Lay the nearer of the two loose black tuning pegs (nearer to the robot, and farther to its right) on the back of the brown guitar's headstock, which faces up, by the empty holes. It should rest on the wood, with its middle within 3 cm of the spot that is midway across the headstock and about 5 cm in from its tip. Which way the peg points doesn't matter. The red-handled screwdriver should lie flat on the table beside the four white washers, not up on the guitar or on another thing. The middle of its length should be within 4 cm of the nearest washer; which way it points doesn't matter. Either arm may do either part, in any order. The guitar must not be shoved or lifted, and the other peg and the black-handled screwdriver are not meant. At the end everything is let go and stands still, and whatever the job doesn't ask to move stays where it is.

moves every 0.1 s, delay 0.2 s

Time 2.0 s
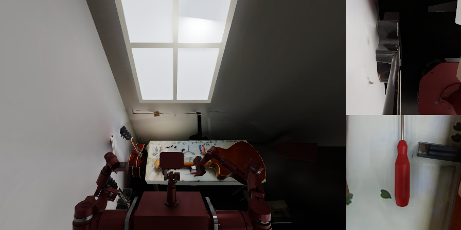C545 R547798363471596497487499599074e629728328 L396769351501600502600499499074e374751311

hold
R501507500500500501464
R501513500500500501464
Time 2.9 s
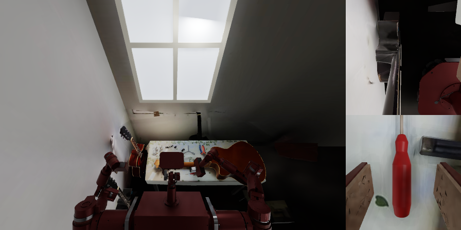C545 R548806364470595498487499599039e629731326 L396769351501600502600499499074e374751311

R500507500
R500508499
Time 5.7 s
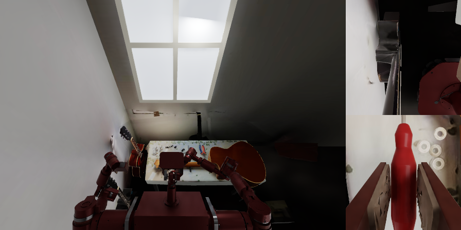C545 R505798363470595504511500599016e593733334 L396769351501600502600499499074e374751311

R499506501
R497511502
R497513502
R497509500
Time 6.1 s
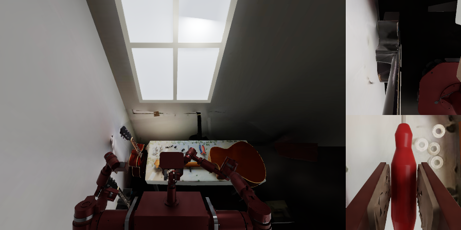C545 R505801364470595504512500599016e592733333 L396769351501600502600499499074e374751311

R498510500
R498513501
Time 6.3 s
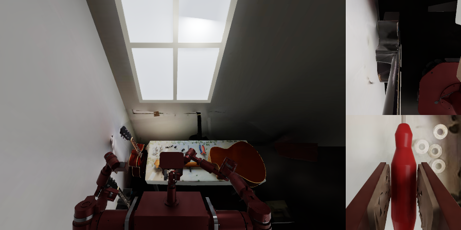C545 R505803364470595504512500599016e592734333 L396769351501600502600499499074e374751311

R498513500
R499508500501499500490
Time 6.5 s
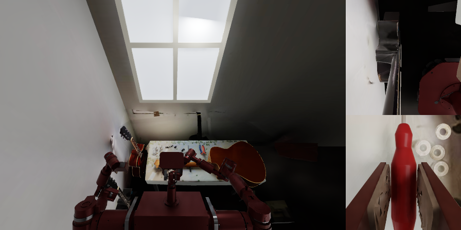C545 R504806365470595504512500599016e591735332 L396769351501600502600499499074e374751311

R500506500
R500506500
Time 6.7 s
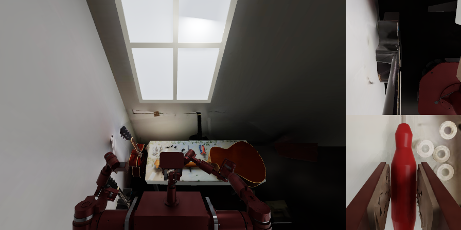C545 R504808365470595504511499599016e590736331 L396769351501600502600499499074e374751311

R499503500500500500514
R499500500500500501510
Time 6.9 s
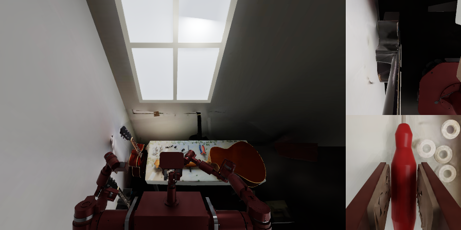C545 R504809365470595504511499599016e590736331 L396769351501600502600499499074e374751311

hold
hold
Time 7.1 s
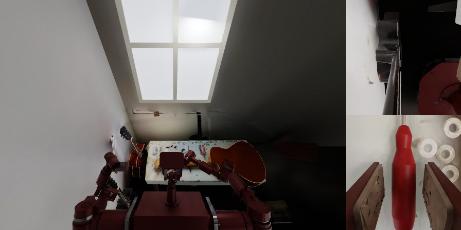C545 R504809365470595504511499599028e590736331 L396769351501600502600499499074e374751311

hold
hold
